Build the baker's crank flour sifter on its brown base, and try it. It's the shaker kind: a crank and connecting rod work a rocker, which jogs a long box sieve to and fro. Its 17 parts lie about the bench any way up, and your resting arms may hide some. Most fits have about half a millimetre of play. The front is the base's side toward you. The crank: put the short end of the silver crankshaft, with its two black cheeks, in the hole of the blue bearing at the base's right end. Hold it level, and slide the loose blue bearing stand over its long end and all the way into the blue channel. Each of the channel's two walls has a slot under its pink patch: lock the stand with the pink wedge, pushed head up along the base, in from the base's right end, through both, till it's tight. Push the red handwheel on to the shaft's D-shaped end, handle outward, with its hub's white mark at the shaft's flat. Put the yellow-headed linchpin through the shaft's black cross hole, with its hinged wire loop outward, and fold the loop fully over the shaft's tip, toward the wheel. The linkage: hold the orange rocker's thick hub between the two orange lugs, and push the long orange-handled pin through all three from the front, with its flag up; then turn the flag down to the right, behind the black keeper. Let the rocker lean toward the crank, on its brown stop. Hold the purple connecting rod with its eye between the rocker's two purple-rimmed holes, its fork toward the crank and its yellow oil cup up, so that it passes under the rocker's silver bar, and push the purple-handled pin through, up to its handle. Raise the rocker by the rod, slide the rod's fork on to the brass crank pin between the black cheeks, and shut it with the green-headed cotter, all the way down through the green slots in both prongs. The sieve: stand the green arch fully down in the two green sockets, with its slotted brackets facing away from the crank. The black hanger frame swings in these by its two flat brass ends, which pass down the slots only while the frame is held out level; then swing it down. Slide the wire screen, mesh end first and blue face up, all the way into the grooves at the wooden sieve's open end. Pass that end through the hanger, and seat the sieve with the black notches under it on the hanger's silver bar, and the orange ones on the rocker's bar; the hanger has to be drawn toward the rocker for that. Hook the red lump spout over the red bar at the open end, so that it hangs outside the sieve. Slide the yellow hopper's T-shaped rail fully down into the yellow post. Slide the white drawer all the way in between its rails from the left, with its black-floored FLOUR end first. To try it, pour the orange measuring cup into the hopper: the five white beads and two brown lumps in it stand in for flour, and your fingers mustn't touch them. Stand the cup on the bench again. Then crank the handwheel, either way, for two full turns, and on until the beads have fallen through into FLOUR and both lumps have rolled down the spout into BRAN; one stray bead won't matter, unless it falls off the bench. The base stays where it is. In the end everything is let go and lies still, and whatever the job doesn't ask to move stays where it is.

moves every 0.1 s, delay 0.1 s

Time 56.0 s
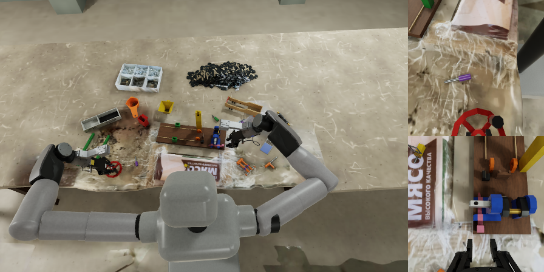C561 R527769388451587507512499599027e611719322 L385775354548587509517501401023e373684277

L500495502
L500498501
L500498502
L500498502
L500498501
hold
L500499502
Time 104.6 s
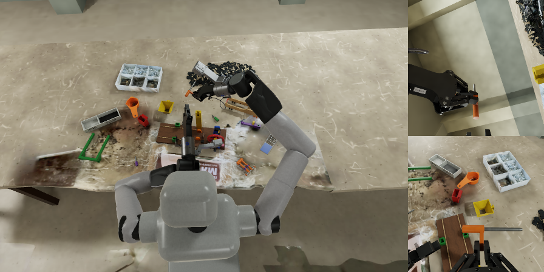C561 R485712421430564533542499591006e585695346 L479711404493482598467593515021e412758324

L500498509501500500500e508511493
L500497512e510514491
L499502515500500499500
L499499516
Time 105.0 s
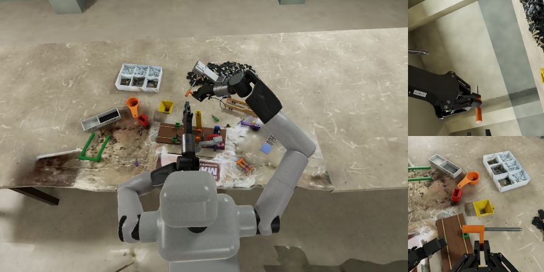C561 R485712421430564533542499591006e585695346 L479710408494480598467593517021e414761322

L498498517
L498496517e507504500
L498496517e509505499
L498500517
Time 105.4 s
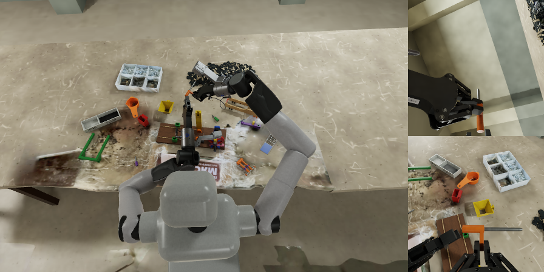C561 R485712421430564533542499591006e585695346 L479709414494480598467593517021e416761323

L498499514
L499497512
L500498507
L500499503
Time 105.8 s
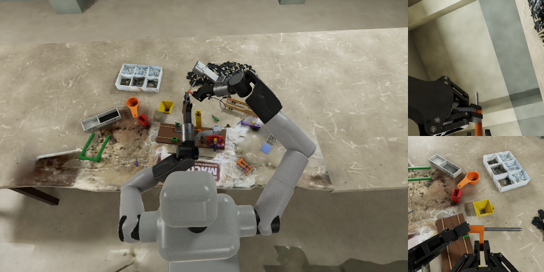C561 R485712421430564533542499591006e585695346 L479708419494480598468593517021e418760324

hold
hold
hold
L500500500500500500479
L500500500500500500479
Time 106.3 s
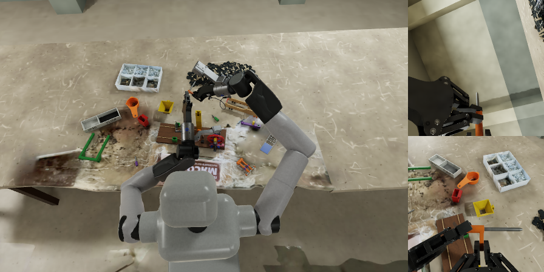C561 R485712421430564533542499591006e585695346 L478708420493480598468593517017e418760325

L500500500500501500489
L500499499501501500489
L500499499501500501489
hold
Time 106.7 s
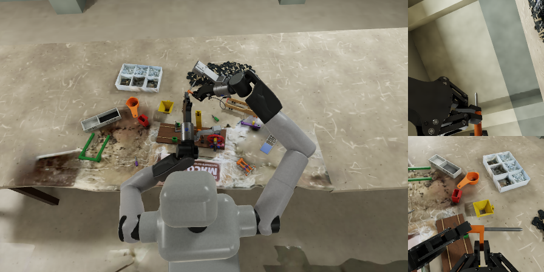C561 R485712421430564533542499591005e585695346 L478708420494480598468593517012e417760325

hold
hold
hold
R500500500500500500516
R500500500500500500516
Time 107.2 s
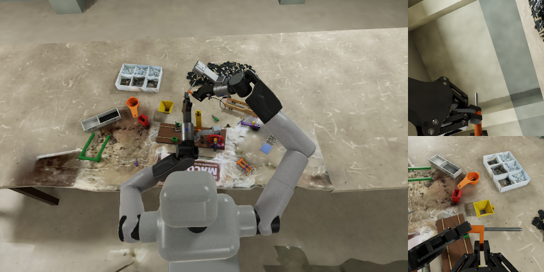C561 R485712421430564533542499591006e585695346 L478708420494480598467593517011e417760324

R501499500500500500513
R502498499
R505495497e504491494
R508492496e507489492
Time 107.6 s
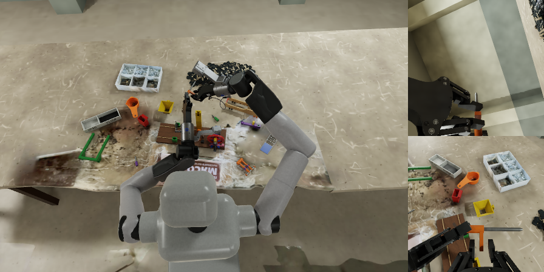C561 R485712421430564532542500591020e585694345 L479708420494480598467593517011e417760324

R514487495
R515484493
R517483493
R517484492
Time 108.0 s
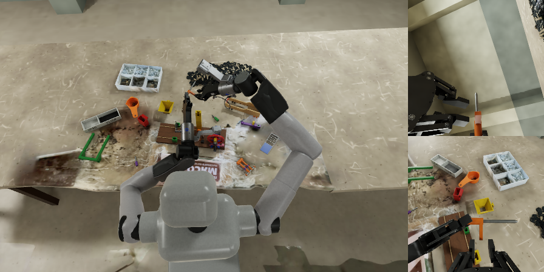C561 R490708419430564532542499591020e588691342 L479708420494480598467593517011e417760324

R511490495
R504495499
hold
hold
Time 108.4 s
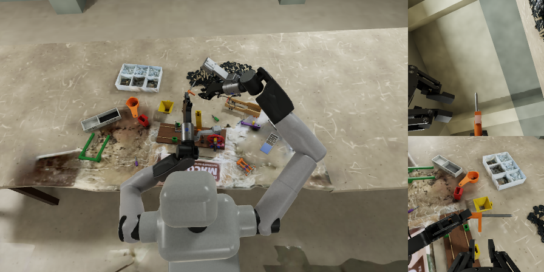C561 R494704417430564533542499591020e591690340 L479708420494480598467593517011e417760324

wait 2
R510501501
R521502502501501501500
R535515505501504503500
R541530504501504503500
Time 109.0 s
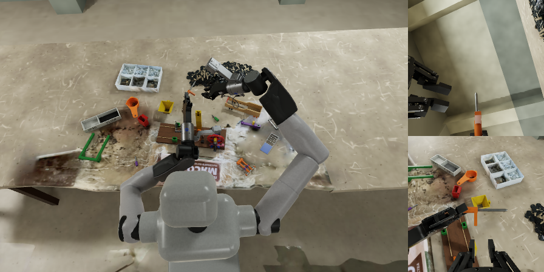C561 R499705418430563534543498590020e594691338 L479708420494480598467593517011e417760324

R546545501500504503511
R547550497500504503511
R547553492500505502507
R545553488500505502500
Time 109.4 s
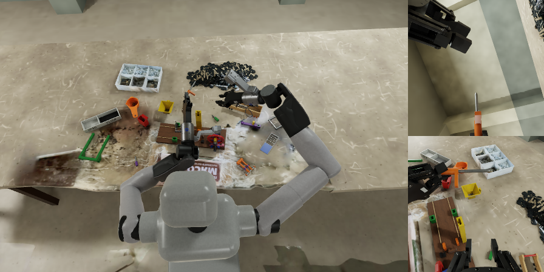C561 R516721419429559539547498588030e606700328 L478708420494480598467593517011e417760324

R542553482500504502500
R541553478500505502500
R539552472499505502500
R538550467499505502500
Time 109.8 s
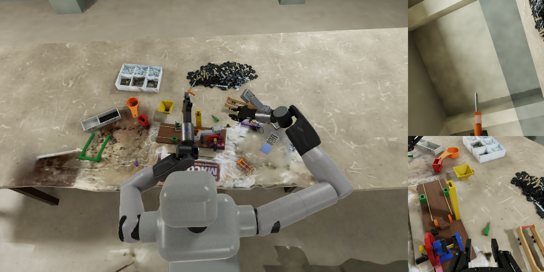C561 R533740413430556544552498585031e616708312 L478708420494480598467593517011e417760324

R536547462499505502500
R534546458499505502500
R531542454500505502500
R530540450499505502500
